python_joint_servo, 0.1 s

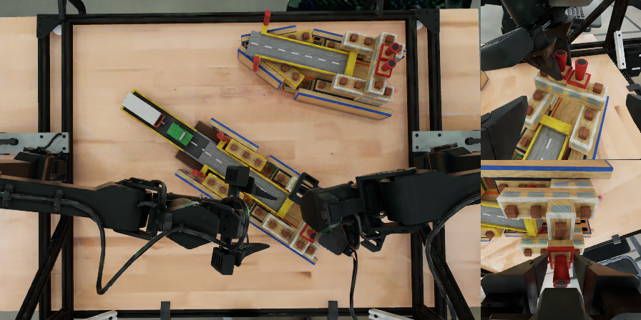R joints 11 84 74 -61 -19 -43, -109 -156 185, -36 23 -90, -55 -84 0, 31. L joints -10 97 73 -1 -1 -2, -102 -47 238, -17 -88 -43, -98 17 3, 79. Camera -3 -2 851, 2 0 -100, -1 -100 0
right.servo_j([0.198, 1.472, 1.295, -1.060, -0.325, -0.751])
right.gripper.move(0.031)
left.servo_j([-0.177, 1.701, 1.280, -0.026, -0.009, -0.027])
left.gripper.move(0.079)

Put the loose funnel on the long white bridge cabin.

right.servo_j([0.199, 1.474, 1.281, -1.049, -0.323, -0.745])
right.gripper.move(0.000)
left.gripper.move(0.080)
